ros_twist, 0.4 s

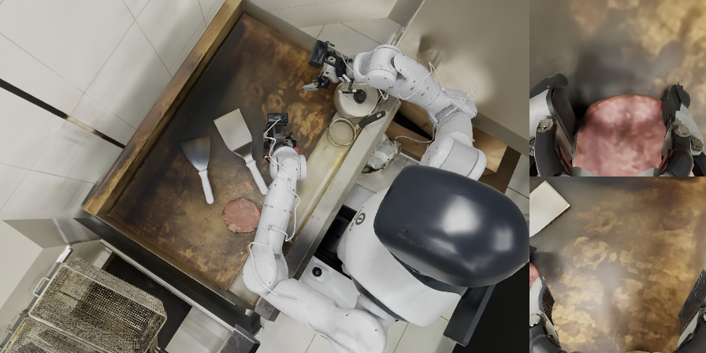R 461 -347 190, 79 21 -57, 25 -97 -2, 120. L 448 -159 13, 39 -48 -79, -81 -58 -6, 81. Camera 339 127 1209, 6 -11 -99, -86 -52 1

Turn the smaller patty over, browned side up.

right_twist: {linear: {x: 0.000, y: 0.000, z: 0.000}, angular: {x: 0.00, y: 0.00, z: 0.00}}
right_gripper: {position: 0.120}
left_twist: {linear: {x: -0.093, y: 0.092, z: 0.002}, angular: {x: 0.01, y: 0.00, z: 0.00}}
left_gripper: {position: 0.080}
